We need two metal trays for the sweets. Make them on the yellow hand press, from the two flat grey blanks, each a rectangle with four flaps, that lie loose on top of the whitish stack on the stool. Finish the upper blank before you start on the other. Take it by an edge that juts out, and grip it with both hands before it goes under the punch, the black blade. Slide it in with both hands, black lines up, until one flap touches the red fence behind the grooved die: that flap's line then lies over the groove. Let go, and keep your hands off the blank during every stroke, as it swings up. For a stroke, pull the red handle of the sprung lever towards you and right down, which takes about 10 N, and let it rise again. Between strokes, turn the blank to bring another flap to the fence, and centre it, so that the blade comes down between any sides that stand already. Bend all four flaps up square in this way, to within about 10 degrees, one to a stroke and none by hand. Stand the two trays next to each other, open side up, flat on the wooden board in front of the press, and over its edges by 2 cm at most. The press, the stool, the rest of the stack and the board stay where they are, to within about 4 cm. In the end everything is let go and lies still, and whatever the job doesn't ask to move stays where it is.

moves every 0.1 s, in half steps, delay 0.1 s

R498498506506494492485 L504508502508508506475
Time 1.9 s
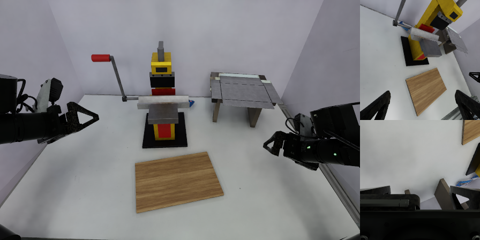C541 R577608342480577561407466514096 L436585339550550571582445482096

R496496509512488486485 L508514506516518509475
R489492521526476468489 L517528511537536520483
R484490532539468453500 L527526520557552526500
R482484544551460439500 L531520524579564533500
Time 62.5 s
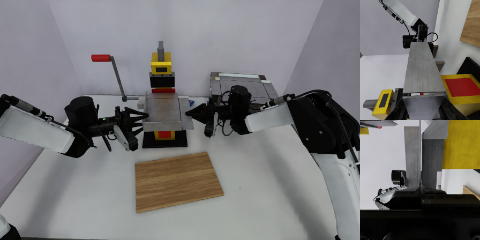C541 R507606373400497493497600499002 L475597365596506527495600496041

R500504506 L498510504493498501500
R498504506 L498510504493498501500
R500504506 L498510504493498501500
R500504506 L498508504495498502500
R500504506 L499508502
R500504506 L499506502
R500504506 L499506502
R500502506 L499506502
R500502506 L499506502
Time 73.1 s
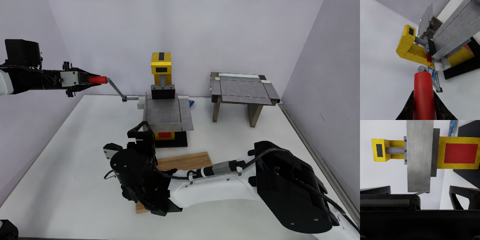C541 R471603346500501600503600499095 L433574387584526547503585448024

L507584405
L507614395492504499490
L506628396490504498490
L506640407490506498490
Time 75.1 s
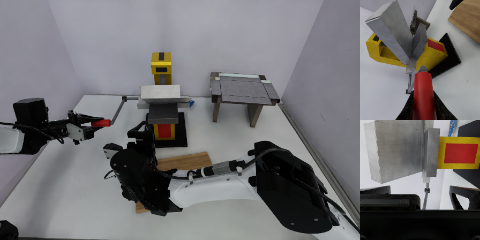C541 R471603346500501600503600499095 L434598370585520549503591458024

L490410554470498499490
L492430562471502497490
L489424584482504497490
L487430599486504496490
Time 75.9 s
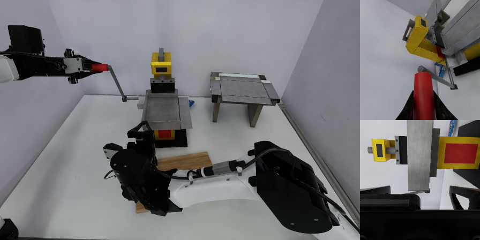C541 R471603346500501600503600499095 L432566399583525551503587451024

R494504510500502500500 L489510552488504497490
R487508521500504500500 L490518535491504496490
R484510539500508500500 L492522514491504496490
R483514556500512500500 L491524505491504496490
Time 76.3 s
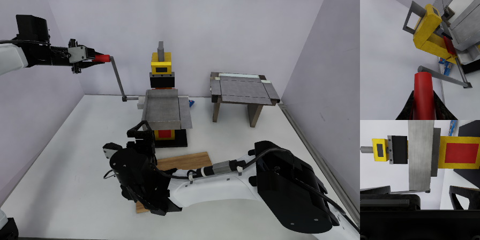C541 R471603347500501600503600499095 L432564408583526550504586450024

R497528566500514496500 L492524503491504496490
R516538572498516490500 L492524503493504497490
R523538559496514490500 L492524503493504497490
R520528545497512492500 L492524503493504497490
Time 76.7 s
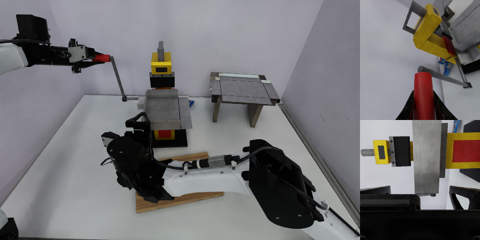C541 R469600354505500600500600500095 L432564408583526550504586449024

R508522527498508495500 L493524501493504497490
R502522516499506497500 L493524501493504497490
R500524511 L494524500493502497490
R498526510 L493522501494500500490
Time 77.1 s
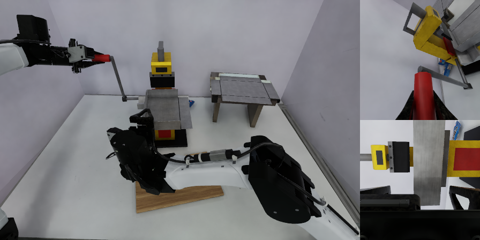C541 R471600358508500600502600499095 L432564408584525548504586449024

R499526508 L494522504493498501490
R499526508 L494522504495496502490
R501526509 L493520506495494502490
R503520508 L493520506495494502490
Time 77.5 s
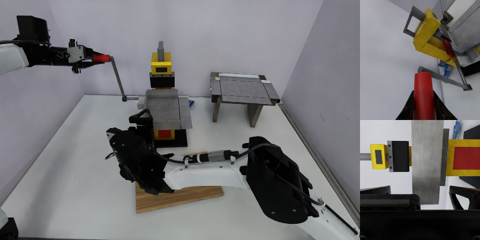C541 R471601358508500600502600500095 L432564408585524547504586449024

R506510507 L493520506495494502490
R507498505 L493520506495494502490
R503490503 L493520506495494502490
R500492500 L493520506495494502490
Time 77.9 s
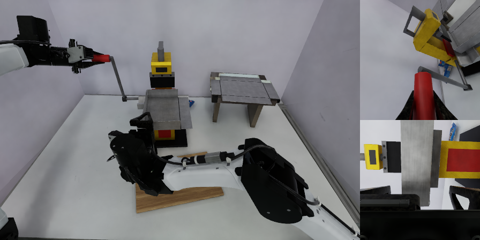C541 R471604359510501600504600499095 L432564408585524547504586449024

R498492499 L493520506495494502490
R499496497 L493520506495494502490
L493520506495494502490
L494520504493494501490
R501498498500498500460 L494520504493494501540
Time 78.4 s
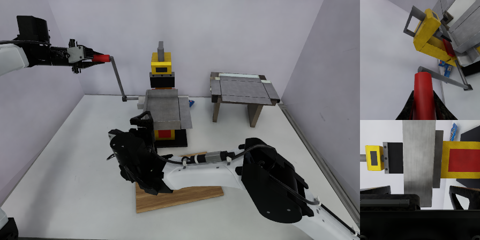C541 R471604359510501600503600499095 L432564408585524547504586450024

R501498498500498500460 L493520506493494501540
R501498498500498500460 L493518506495494502540
R501498498500498500480 L500482504507498503536
R501498498500498500485 L507460499514500504531
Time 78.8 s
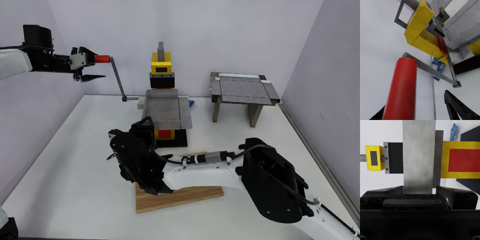C541 R471603359510501600503600499047 L430573409584529546505581441070

R501500498499498497495 L508458497514502502519
L510452498517502501500
L510452498517504501500
L510454498517504501500
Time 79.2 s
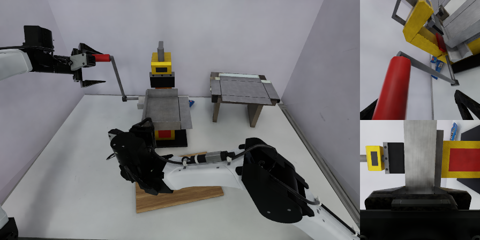C541 R471603359510501600502600499041 L429574409583530547505580440094

R500492496499500497507 L501452492517504501500
R500484494 L495454487515502500500
R501468483500500500500 L476458475511502500500
R505454472 L459464468509502499500
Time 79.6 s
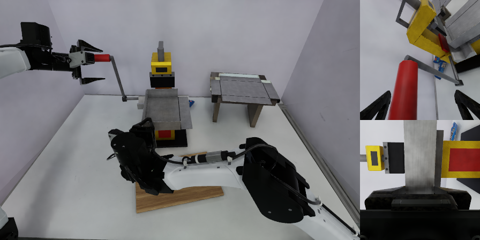C541 R471603359509501600502600499041 L429570409583528548505583444094

R509440452502500505500 L445474460
R511426431502500510500 L440488451501504498500
R519414413506490516500 L467512443503510499500
R529402404508480523500 L496534438504516500500
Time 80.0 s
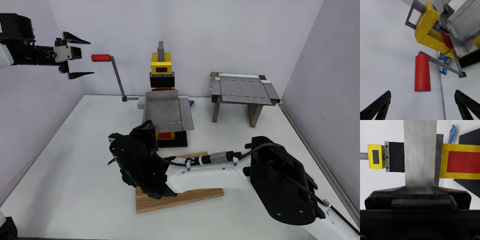C541 R473603354507502600507600497041 L421562405582526552504587450094

R546396411510464528500 L530560432513522499500
R548388425510448532500 L551568435522524500500
R549390451512436533500 L563570431530524500500
R542394466512426533500 L569562433537524500500
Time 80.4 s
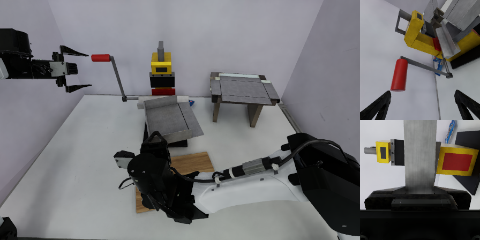C541 R482600339488504599509600497041 L423571396584525548501588453094

R533402483513420531500 L570554430539524501500
R529408499514416530500 L563550431539520499500
R523412512516414528500 L559552431538518498500
R518412514518412529500 L555554430536518497500
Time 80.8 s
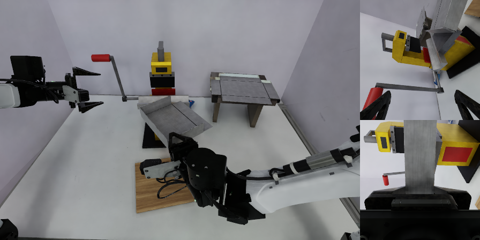C541 R492598335459507591508600496041 L433581386588520543496593464094

R510412517521408528500 L558556429531516498500
R503410519523404529500 L556554428529516497500
R497414527524400525500 L556552428526514495500
R495424533525396523500 L549550434526510495500
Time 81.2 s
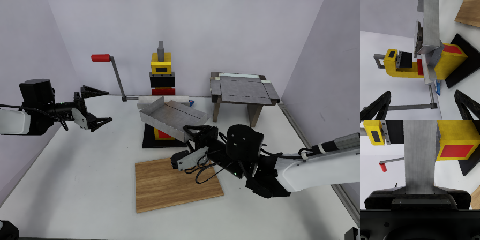C541 R503599344428510569507600493041 L443591373591514538494598479094

R489436537523398518500 L539538447521506496500
R480446544524400516500 L529532462517502496500
R473462528521414513500 L528524490508500497500
R476478512518426510500 L530526506
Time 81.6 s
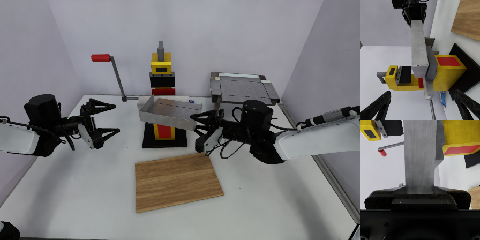C541 R509599356408507539504600492041 L450594363594508533495600492094

R477484493516446509500 L552530521494496500500
R479490489514460508500 L567528532491496501500
R481488488512472507500 L573520539492494499500
R484486491512480507500 L564514544494492500500
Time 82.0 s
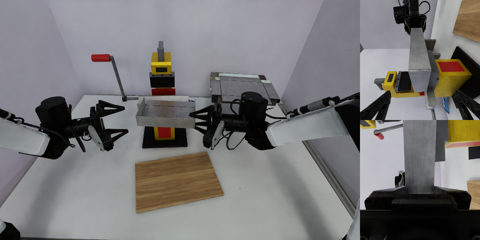C541 R509600358402505519504600494041 L458596364595507531495600494094

R484484496510486506500 L541516537491490501500
R486482498510488506500 L526516532491490501500
R486484503510490506500 L512520524491492501500
R488482504510490506500 L506526518488494502500
